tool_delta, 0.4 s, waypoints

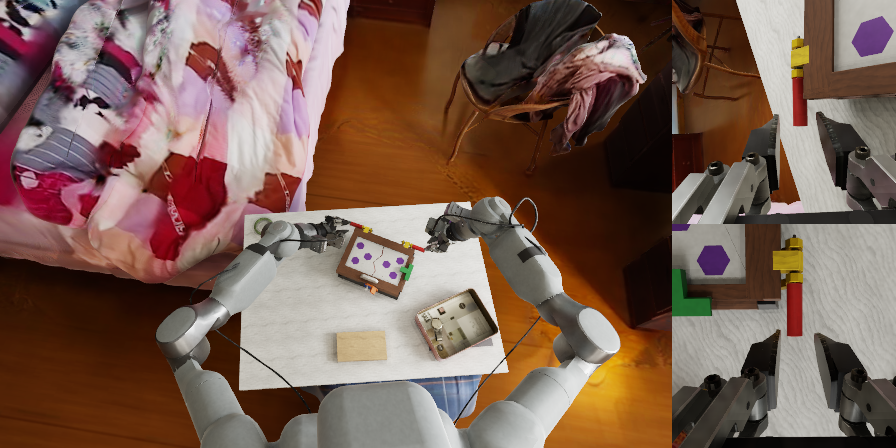R 282 1265 543, -32 94 13, 39 0 92, 26. L 28 1267 614, 59 66 47, -21 69 -70, 25. Camera 1391, -1 90 44, 100 1 0

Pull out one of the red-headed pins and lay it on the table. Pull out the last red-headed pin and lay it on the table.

R500499500500500500501 L493504508500498508501
